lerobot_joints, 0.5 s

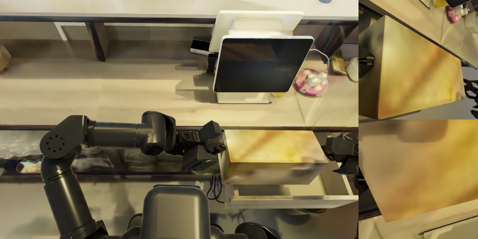R joints 43 -68 -70 -100 -7 3 93, 342 -570 141, 44 24 -87, 89 -22 39, 0. L joints 71 156 81 -116 113 27 11, 349 -184 141, 16 -81 -56, -98 -19 0, 0. Camera -2 2 958, 51 -3 -86, -1 -100 2
{"right_j1.pos": 43.4, "right_j2.pos": -67.9, "right_j3.pos": -69.6, "right_j4.pos": -99.7, "right_j5.pos": -6.5, "right_j6.pos": 3.3, "right_j7.pos": 93.2, "right_grip.pos": 0, "left_j1.pos": 70.7, "left_j2.pos": 155.6, "left_j3.pos": 81.1, "left_j4.pos": -115.9, "left_j5.pos": 113.0, "left_j6.pos": 26.6, "left_j7.pos": 10.7, "left_grip.pos": 0}

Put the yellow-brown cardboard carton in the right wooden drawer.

{"right_j1.pos": 46.3, "right_j2.pos": -72.1, "right_j3.pos": -64.0, "right_j4.pos": -70.1, "right_j5.pos": -11.2, "right_j6.pos": -23.4, "right_j7.pos": 90.4, "right_grip.pos": 0, "left_j1.pos": 77.5, "left_j2.pos": 173.8, "left_j3.pos": 79.9, "left_j4.pos": -104.4, "left_j5.pos": 109.2, "left_j6.pos": 20.5, "left_j7.pos": 14.3, "left_grip.pos": 0}
